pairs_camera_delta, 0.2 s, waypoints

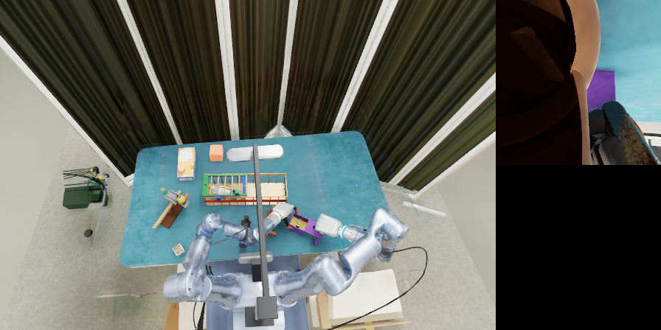R 359 316 1273, -10 70 71, -90 -37 24, 15, tips -34 96 111, -57 110 137, -43 77 79, -57 76 66, -73 78 57. L 229 283 1342, 67 65 35, 44 -74 51, 69, tips 17 82 132, 33 145 143, 30 84 80, 44 81 69, 59 84 56. Camera 1354, -2 -51 -86

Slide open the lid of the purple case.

R: position x=+2 y=+0 z=+0 grip=+23 thumb thumb_x=-3 thumb_y=-3 thumb_z=+5 index index_x=-1 index_y=+8 index_z=+3 little little_x=+0 little_y=+0 little_z=+0 | L: position x=-2 y=-2 z=+1 rotation rx=+0.4 ry=-0.3 rz=+0.2 grip=-44 thumb thumb_x=+0 thumb_y=+0 thumb_z=+0 index index_x=+0 index_y=-1 index_z=+0 little little_x=+0 little_y=+0 little_z=+0
